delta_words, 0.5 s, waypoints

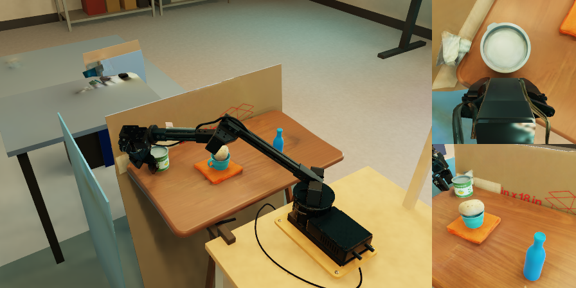R -203 700 883, 18 93 32, 88 0 -48, 46. Camera 735, 0 58 82, 100 0 0

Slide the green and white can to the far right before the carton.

R right 44 down 4 away 71 cw 21 tipright 1 close 1
